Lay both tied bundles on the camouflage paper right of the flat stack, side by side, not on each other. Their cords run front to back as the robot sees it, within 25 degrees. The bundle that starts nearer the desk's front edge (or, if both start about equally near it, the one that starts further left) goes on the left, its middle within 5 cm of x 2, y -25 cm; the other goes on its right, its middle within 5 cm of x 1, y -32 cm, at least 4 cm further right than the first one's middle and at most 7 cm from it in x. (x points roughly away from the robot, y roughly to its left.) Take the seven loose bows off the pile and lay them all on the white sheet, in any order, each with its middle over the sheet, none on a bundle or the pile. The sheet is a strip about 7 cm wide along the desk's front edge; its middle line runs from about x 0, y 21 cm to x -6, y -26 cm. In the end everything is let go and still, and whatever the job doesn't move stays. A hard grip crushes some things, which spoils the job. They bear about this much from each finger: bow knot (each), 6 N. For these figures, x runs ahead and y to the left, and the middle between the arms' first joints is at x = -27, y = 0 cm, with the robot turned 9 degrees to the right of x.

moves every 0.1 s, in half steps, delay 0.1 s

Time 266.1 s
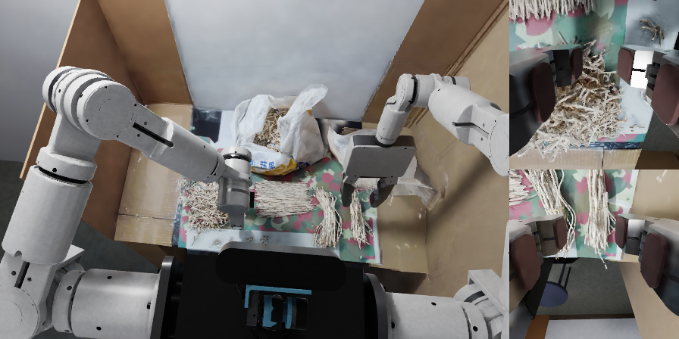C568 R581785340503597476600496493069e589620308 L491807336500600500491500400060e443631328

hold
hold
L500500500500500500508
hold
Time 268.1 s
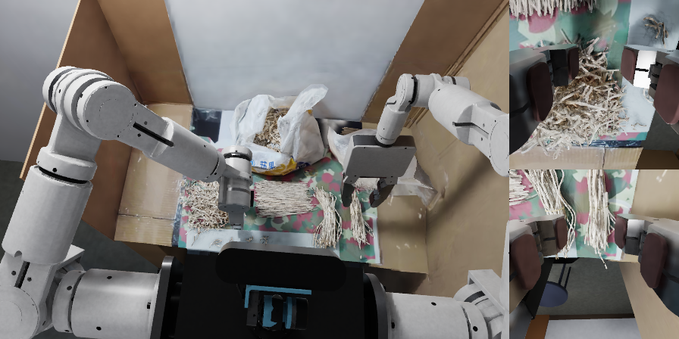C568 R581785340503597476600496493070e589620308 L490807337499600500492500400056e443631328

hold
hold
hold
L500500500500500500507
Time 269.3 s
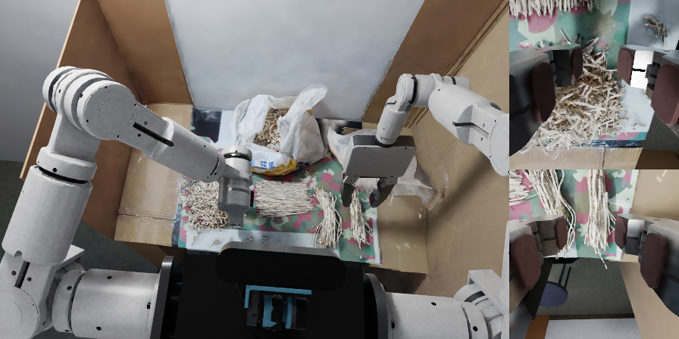C568 R581785340503597476600496493070e589620308 L490807337499600500492500400060e443631328

hold
hold
L500500500500500500508
hold
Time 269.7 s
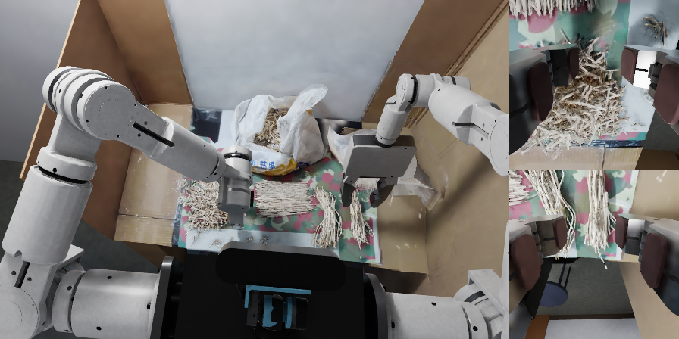C568 R581785340503597476600496493070e589620308 L490807337499600500492500400053e443631328

hold
hold
hold
L500500500500500500508
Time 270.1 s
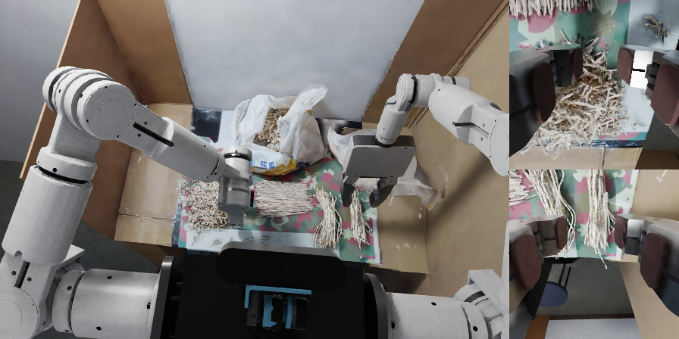C568 R581785340503597476600496493070e589620308 L490807337499600500492500400062e443631328

hold
hold
L500500500500500500507
L498500498
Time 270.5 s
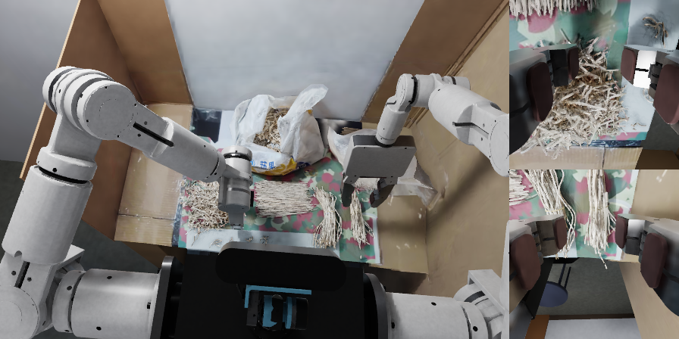C568 R581785340503597476600496493069e589620308 L490807337499600500492500400055e443631328

L496500498500502500508
L494502501500504500506
L492506501
L496512498500502500508
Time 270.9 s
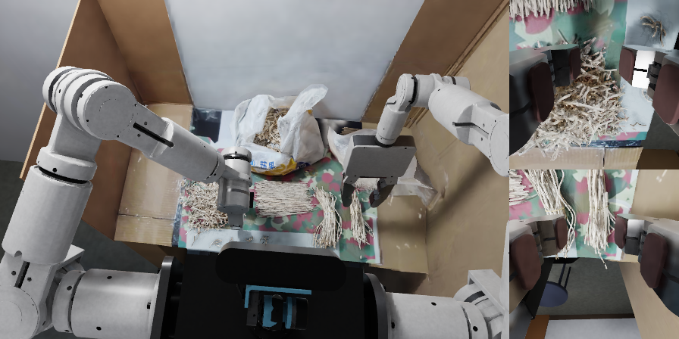C568 R581785340503597476600496493070e589620308 L490807336499600500490500401065e443631328

L498516500
L498518500
L500518498
L500512498
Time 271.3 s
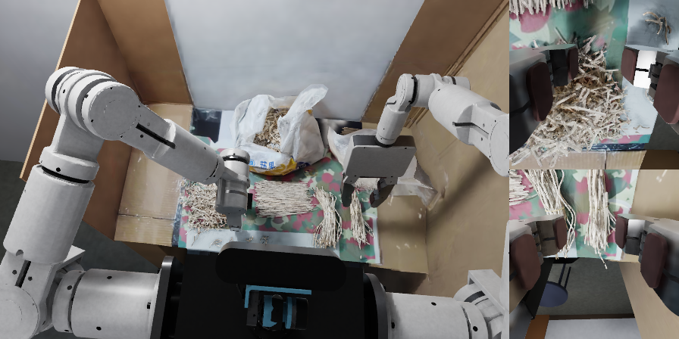C568 R581785340503597476600496493070e589620308 L489811336499600500489500401059e444633329

L500508500500500500509
L500504500500500500495
hold
L500502498
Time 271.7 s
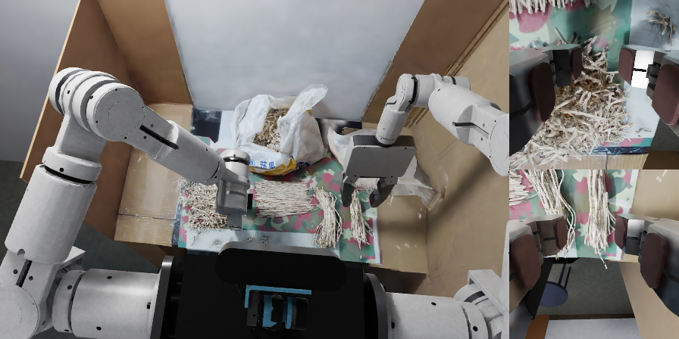C568 R581785340503597476600496493070e589620308 L489811337499600500489500401058e445633329

L500502498500500500495
L500502498500500500495
L500502498
L500502498500500500496
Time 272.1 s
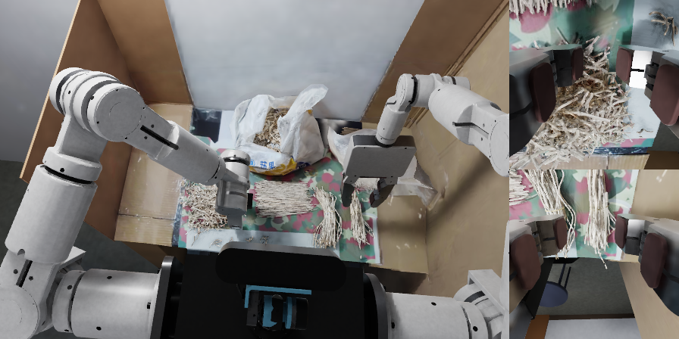C568 R581785340503597476600496493069e589620308 L489812337499600501489501401048e446634329

L500502496500500500495
L499504494498500500516
L498506498
L500508500500500500505
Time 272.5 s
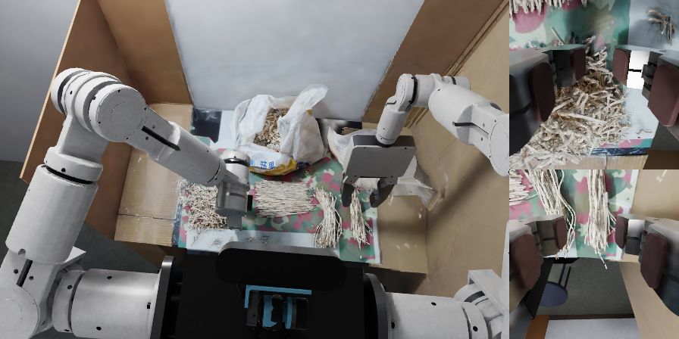C568 R581785340503597476600496493069e589620308 L489813336499600500489500401042e446634329

L500506500
L500502500500500500505
hold
L500500498500500498496
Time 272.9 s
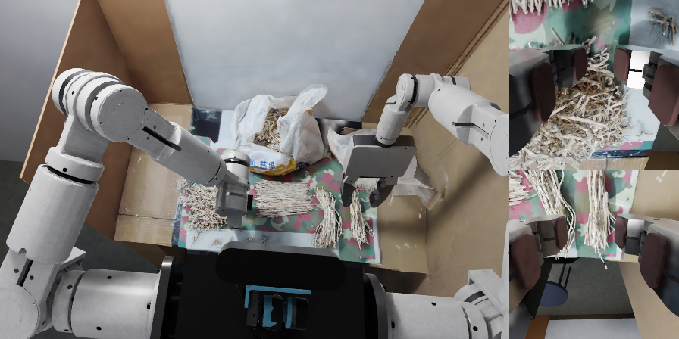C568 R581785340503597476600496493070e589620308 L489813336499600500489500401042e446635329

hold
L500500500500500500505
hold
hold
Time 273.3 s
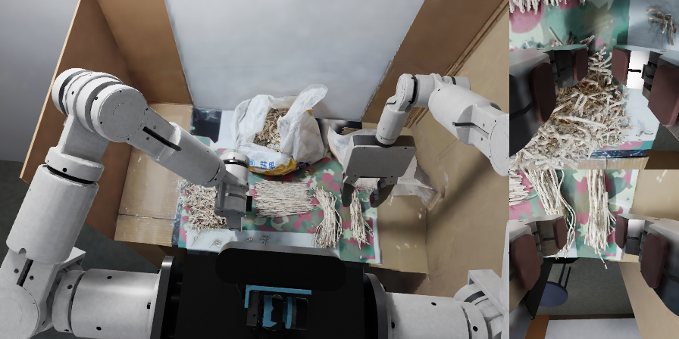C568 R581785340503597476600496493069e589620308 L489813336500600500488500401034e446635329

hold
hold
hold
hold
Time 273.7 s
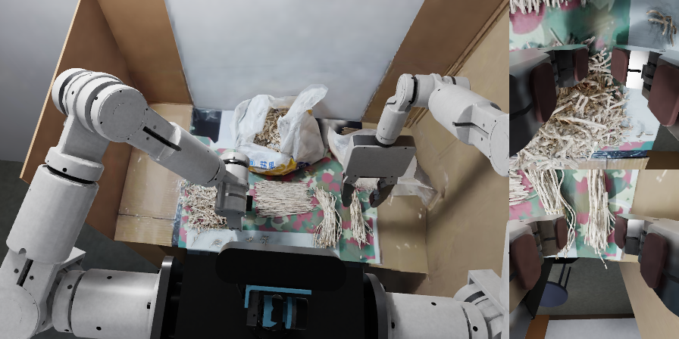C568 R581785340503597476600496493070e589620308 L489813336500600500488500401035e446635329

hold
hold
hold
hold
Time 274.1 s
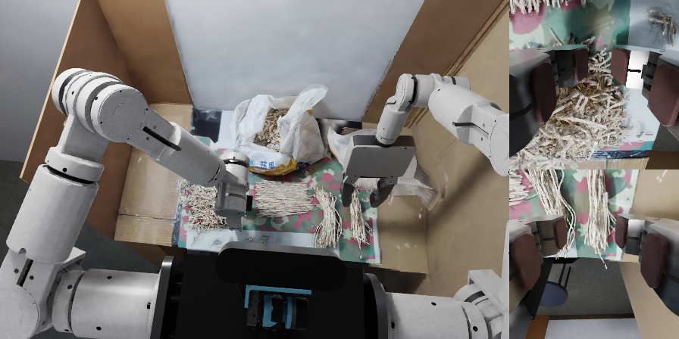C568 R581785340503597476600496493069e589620308 L489813336500600500488500401035e446635329

hold
hold
hold
hold
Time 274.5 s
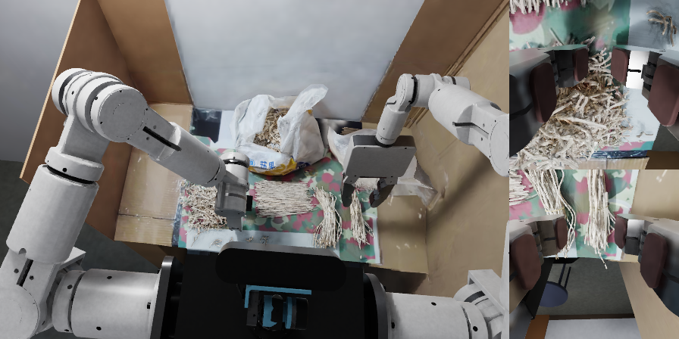C568 R581785340503597476600496493070e589620308 L489813336500600500488500401035e446635329

hold
hold
hold
hold
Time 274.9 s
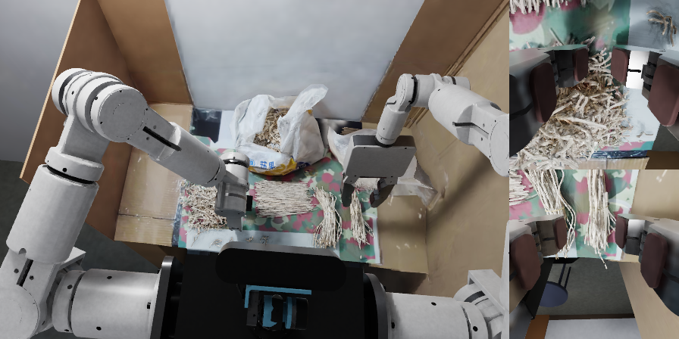C568 R581785340503597476600496493069e589620308 L489813336500600500488500401035e446635329

hold
hold
hold
hold
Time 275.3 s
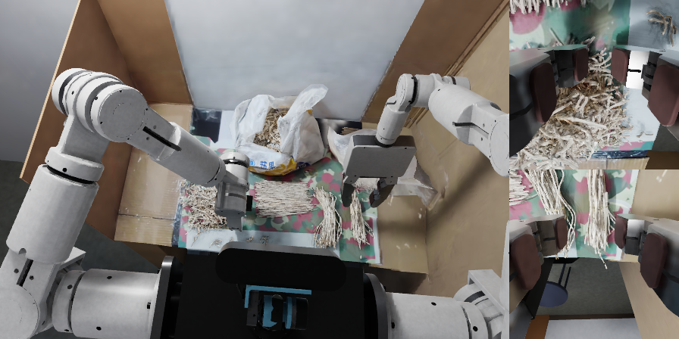C568 R581785340503597476600496493070e589620308 L489813336500600500488500401035e446635329

hold
hold
hold
hold
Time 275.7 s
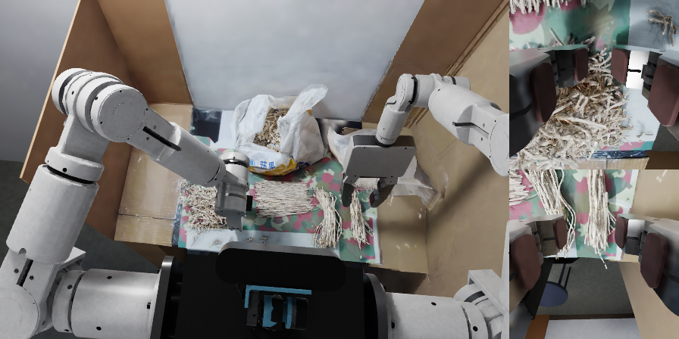C568 R581785340503597476600496493069e589620308 L489813336500600500488500401035e446635329

hold
hold
hold
hold
